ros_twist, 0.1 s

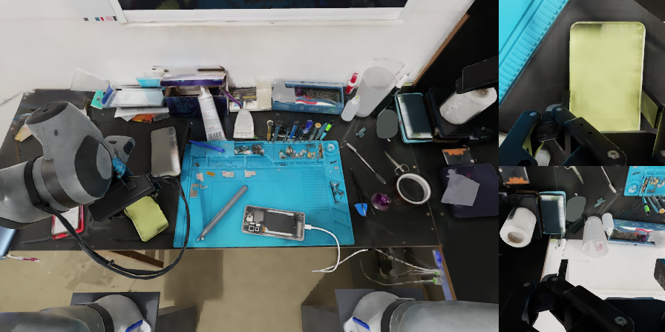R 347 -366 389, 45 -2 -89, 0 100 -3, 88. L 275 273 12, -21 -15 -97, -56 83 0, 74. Camera 73 -5 711, 42 0 -91, -1 -100 0

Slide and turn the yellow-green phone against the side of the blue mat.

right_twist: {linear: {x: 0.000, y: 0.000, z: 0.000}, angular: {x: 0.00, y: 0.00, z: 0.00}}
right_gripper: {position: 0.088}
left_twist: {linear: {x: -0.017, y: -0.053, z: 0.001}, angular: {x: 0.05, y: 0.01, z: -0.65}}
left_gripper: {position: 0.062}
